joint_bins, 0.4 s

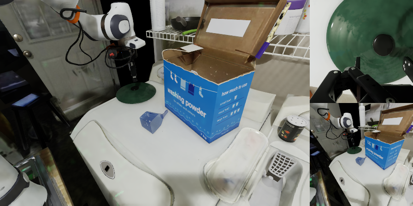R joints 0 22 18 -104 -11 127 55, 619 189 102, 2 0 -100, 50 86 1, 69. Camera 200 -465 454, 53 63 -57, 73 -68 -7

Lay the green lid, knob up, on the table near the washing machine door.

129 129 128 130 128 127 128 204
